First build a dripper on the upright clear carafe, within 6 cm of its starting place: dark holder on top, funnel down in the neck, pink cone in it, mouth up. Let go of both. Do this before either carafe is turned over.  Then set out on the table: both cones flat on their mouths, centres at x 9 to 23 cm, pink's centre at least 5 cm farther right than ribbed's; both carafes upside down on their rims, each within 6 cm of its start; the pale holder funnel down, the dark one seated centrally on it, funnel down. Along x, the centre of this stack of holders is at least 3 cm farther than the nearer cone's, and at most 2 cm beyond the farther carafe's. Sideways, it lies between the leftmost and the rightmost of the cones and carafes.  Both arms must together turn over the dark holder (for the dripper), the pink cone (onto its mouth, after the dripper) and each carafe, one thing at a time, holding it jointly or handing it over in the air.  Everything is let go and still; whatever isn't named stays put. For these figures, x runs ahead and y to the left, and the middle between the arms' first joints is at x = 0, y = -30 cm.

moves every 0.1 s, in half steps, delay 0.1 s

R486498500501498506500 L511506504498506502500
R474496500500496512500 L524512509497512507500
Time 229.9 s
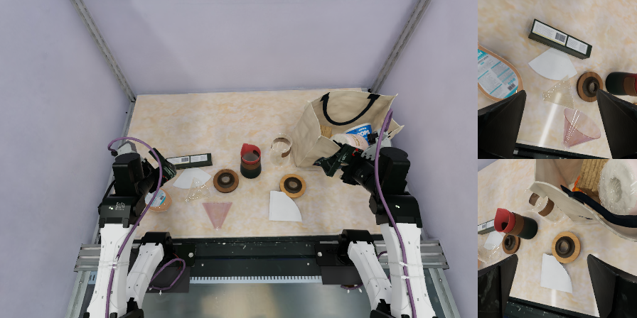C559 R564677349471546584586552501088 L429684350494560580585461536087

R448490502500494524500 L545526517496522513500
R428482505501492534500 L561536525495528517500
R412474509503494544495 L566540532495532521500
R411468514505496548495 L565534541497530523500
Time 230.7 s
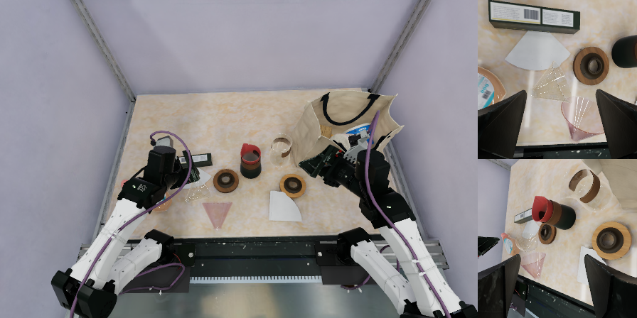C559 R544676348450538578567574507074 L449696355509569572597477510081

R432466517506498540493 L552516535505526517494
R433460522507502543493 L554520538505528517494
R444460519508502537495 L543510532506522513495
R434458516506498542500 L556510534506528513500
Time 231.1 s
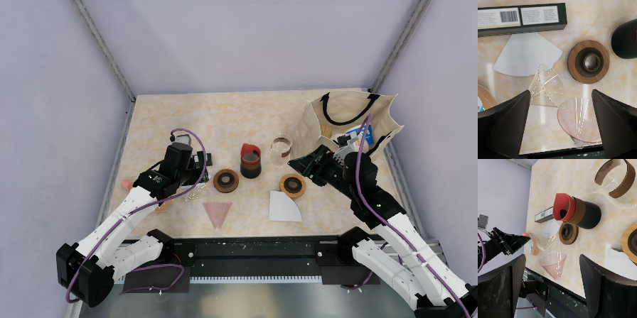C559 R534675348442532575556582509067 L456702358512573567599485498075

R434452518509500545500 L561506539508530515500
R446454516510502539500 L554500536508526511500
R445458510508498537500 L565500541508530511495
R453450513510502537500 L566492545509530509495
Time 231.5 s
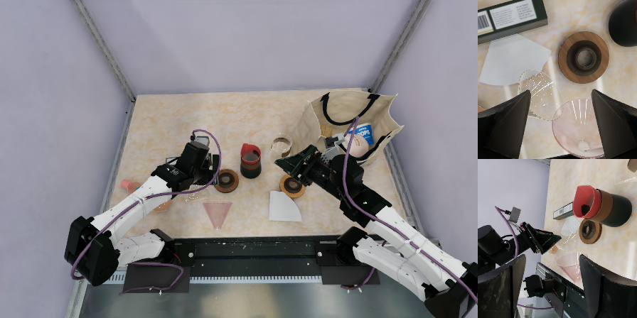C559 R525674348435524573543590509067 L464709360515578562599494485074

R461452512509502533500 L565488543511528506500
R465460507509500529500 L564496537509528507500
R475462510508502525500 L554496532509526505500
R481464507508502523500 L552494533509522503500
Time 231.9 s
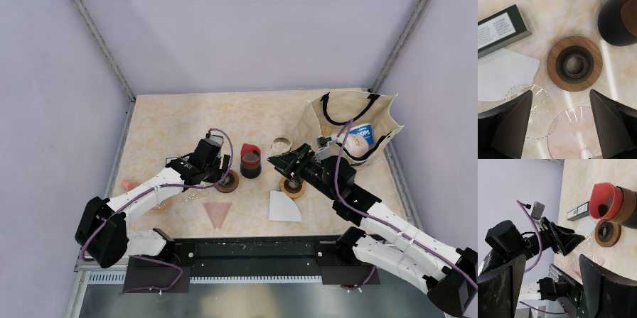C559 R519672350433517572534594510067 L471713363517579558596500472070

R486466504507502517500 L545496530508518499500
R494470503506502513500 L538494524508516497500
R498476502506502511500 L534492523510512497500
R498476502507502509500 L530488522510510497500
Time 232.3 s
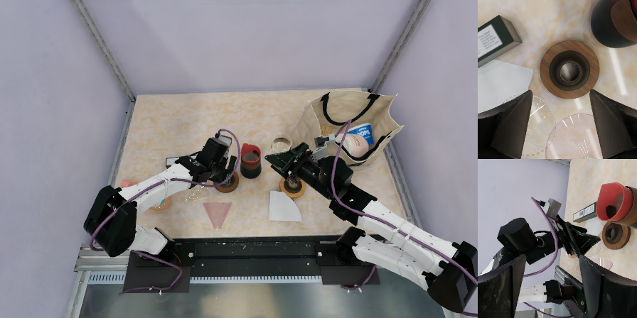C559 R517671350433514573529595510067 L475717365518581556594504465070

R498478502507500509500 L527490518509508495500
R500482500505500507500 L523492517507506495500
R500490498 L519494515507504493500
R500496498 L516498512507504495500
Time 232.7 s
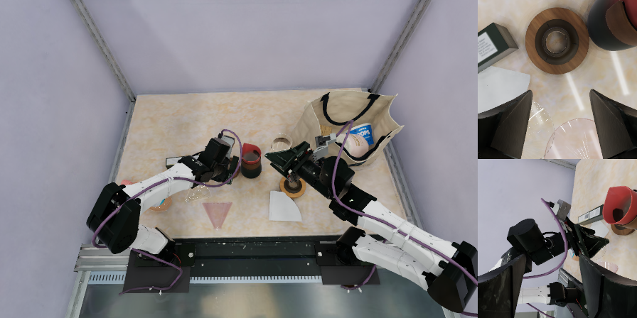C559 R517669351433509573526596512067 L477718366519580557593504463070

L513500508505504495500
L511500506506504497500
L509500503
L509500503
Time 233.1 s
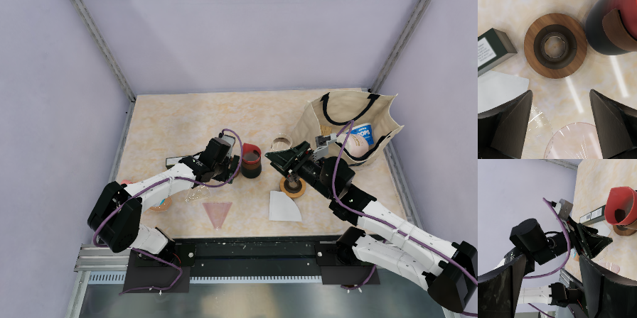C559 R517668351432509573525596512067 L477718367520579558593503463070

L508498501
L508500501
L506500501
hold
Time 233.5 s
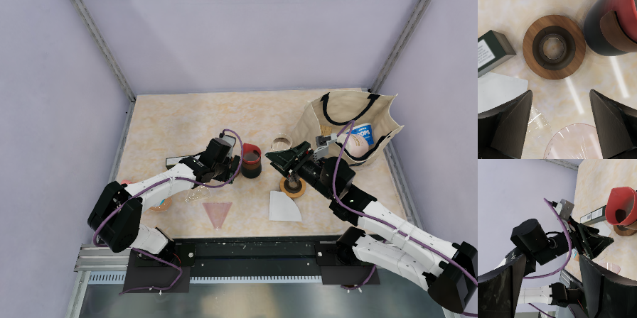C559 R517668351432508573525596512067 L478718367521578559592504462070

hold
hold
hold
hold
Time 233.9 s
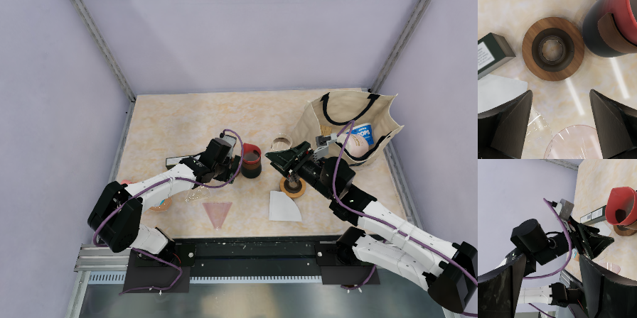C559 R517668351432508573525596512067 L478718367522578559592503462070

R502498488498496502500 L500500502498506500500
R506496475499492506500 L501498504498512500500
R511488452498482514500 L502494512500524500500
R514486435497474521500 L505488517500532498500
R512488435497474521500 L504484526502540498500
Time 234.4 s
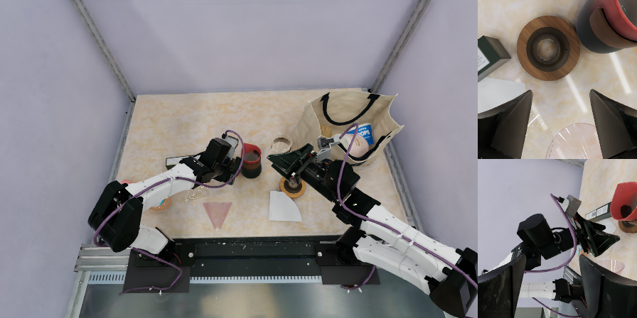C559 R518666345428502569518597515067 L479718367527579556588503453070

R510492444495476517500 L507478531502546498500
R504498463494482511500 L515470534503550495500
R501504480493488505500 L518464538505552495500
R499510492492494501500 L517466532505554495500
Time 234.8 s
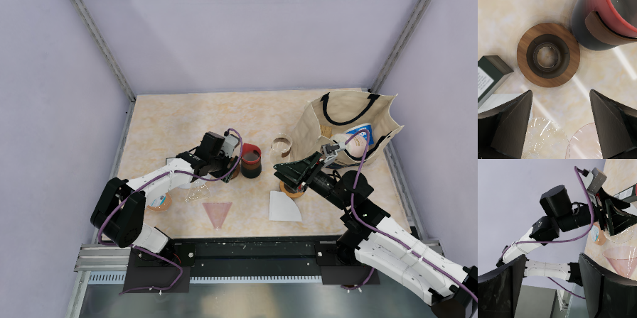C559 R520662338422495562508598518067 L480718370536579549579503438070

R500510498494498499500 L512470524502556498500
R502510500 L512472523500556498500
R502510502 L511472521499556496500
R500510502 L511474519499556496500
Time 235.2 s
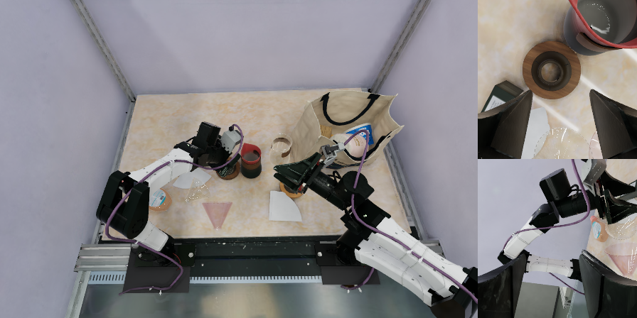C559 R520663337421495561507598517067 L482715375549578539559503419070

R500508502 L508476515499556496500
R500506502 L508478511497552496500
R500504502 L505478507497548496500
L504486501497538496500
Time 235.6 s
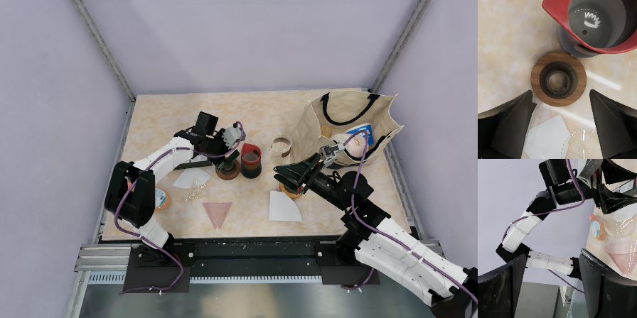C559 R520664337421496561507599515067 L483714378556578528541504409070

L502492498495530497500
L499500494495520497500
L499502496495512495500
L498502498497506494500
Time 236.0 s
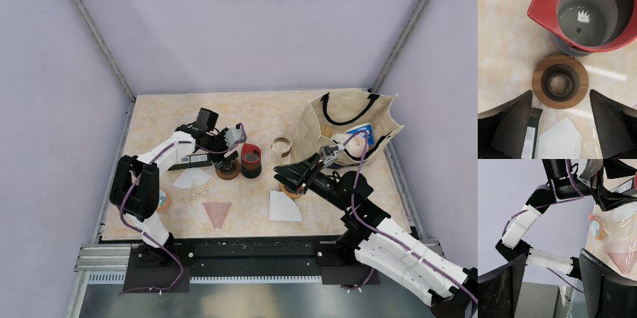C559 R520664337421497561508599515067 L484716378559579519527504404070

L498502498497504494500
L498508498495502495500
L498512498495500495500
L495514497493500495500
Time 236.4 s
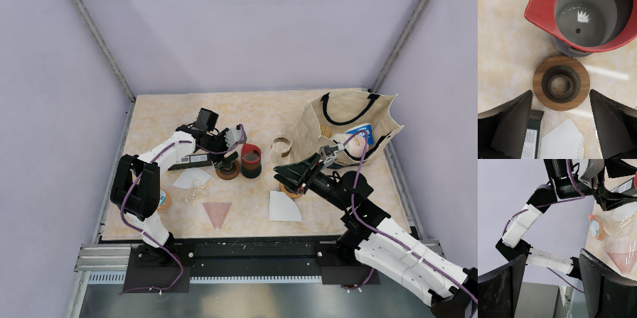C559 R520664337421497561508599515067 L484717378559578519525504403070

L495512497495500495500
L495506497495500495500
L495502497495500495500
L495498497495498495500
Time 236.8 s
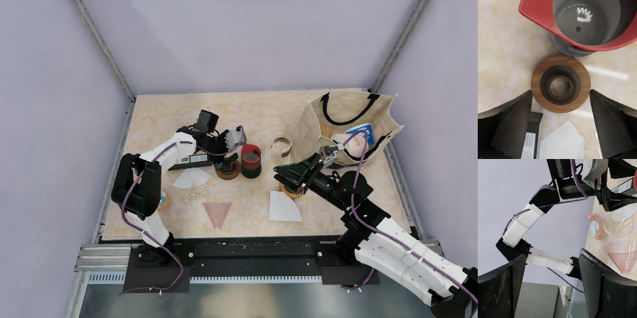C559 R520664337421497561508599515067 L484718378559578519525504403070

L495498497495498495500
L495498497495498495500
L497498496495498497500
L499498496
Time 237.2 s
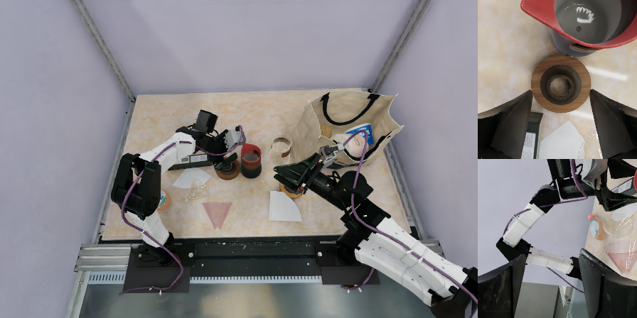C559 R520664337421497561508599515067 L484718378560578519525503403070

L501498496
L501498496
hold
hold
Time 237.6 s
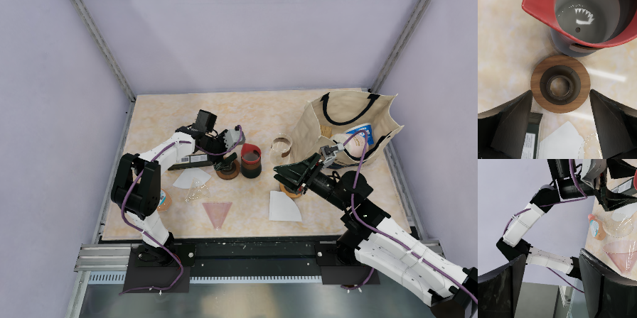C559 R520664337421497561508599515067 L484718378561577518525503403070

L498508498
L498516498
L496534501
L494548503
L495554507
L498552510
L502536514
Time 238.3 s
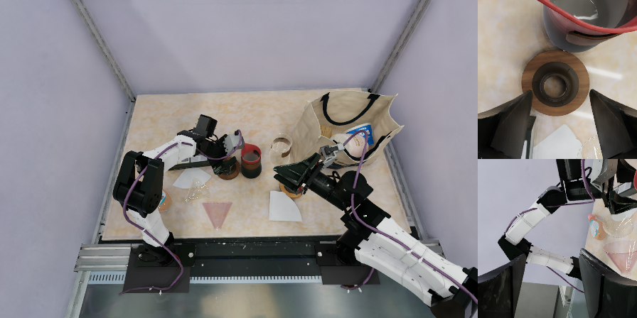C559 R520664337421497561508599515067 L483725376560578516526499403070

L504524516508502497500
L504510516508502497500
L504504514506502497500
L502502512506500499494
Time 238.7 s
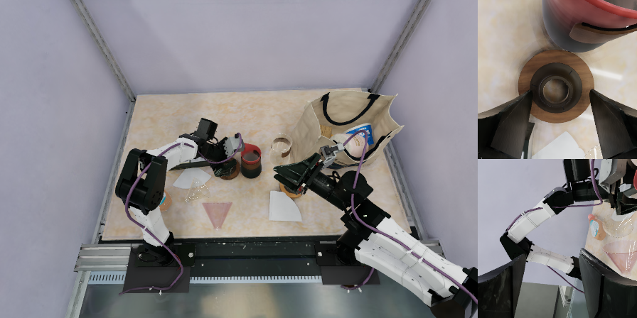C559 R520664337421497561508599515067 L483729377561578516526500403070

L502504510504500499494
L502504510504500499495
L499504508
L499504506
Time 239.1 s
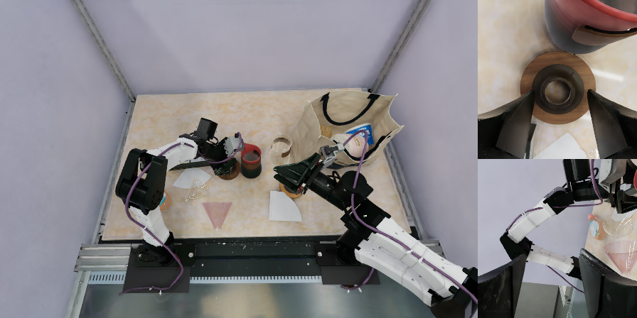C559 R520664337421497561508599515067 L483729378561577517526501403064

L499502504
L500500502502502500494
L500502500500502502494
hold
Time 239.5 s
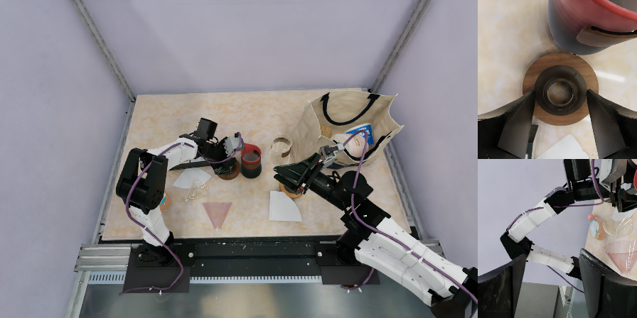C559 R520664337421497561508599515067 L483729378561577517526501403061

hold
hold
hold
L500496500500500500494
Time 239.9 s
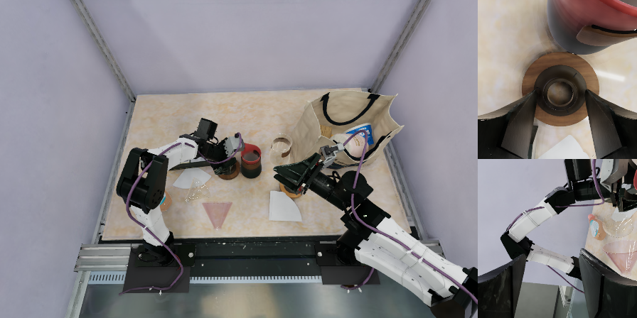C559 R520664337421497561508599515067 L483729378561577517526501403059

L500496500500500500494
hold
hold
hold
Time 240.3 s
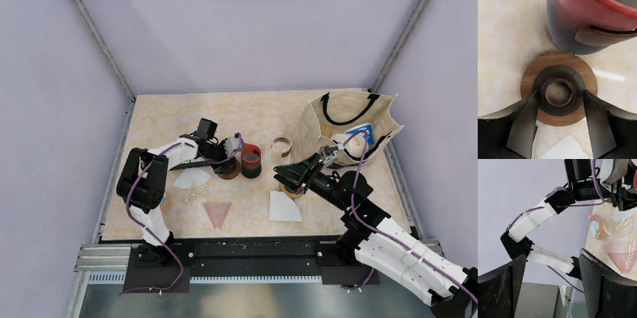C559 R520664337421497561508599515067 L483729378561577517525501403054

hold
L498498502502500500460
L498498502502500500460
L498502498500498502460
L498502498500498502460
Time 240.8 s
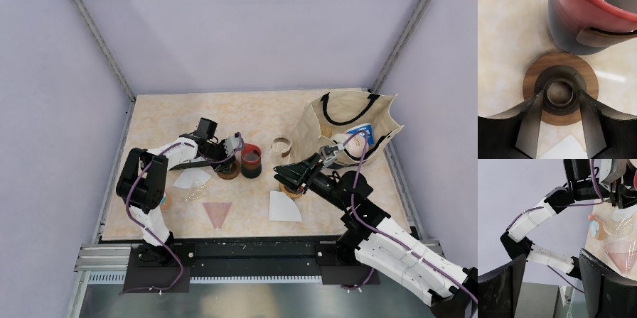C559 R520664337421497561508599515067 L483729378562577517525501403043

L498502498500498502460
L498502498500498502460
R500502500 L498494498
R500506498 L498484498
R498506498 L495462497
R496506499 L493438497502496500490
R496506499 L489410496508494497490
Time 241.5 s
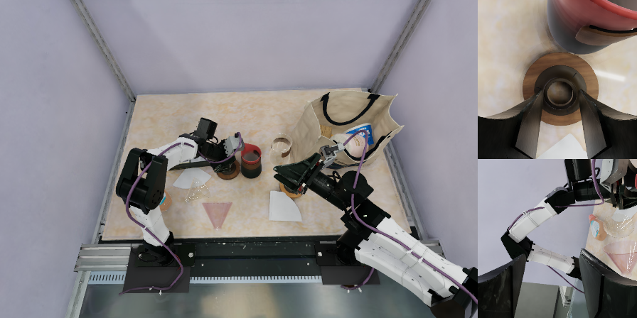C559 R520664337421496561507599515067 L482728377560578516525500403043

R494508501 L488386500517492491490
R494508501500498500500 L491386505519490489490
R494506499 L487386506520486487490
R494504499 L482394503518484487490
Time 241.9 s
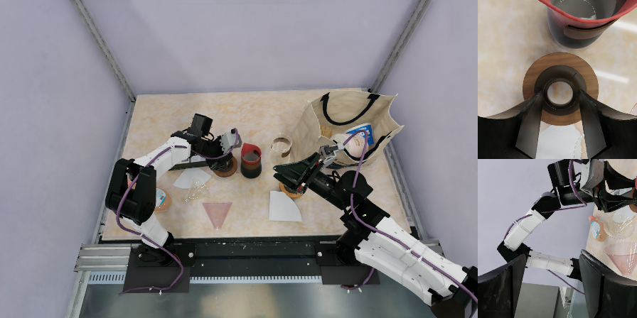C559 R520663338421496561507599515067 L480715376562575523528507404043

R493504497 L480396499518484487490
R491504497 L479390495518484483490
R491504497 L478390489517484481490
R491502497 L482406489513484482490
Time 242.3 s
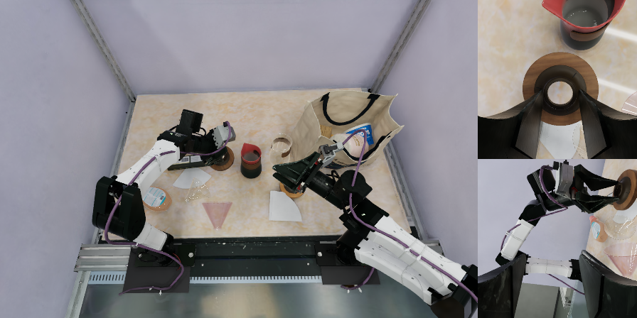C559 R519663338421496561507599516067 L478702376563570533534513407043

R492498499502500500500 L491406483508486474490
R492494499 L499406478503488469490
R492492499 L509408468494490458490
R492492499 L521404462490494449490
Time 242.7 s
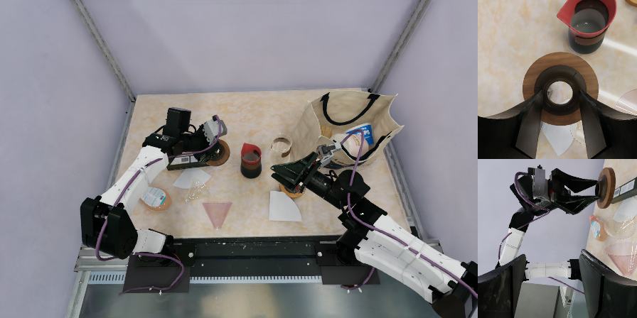C559 R518664338421496561507599515067 L474690373566563542542515411043

R492492499504500501500 L532406457485498440490
R490492500 L537410454480500436490
R490492500 L542422455478502435490
R490492500 L546430459476502435490
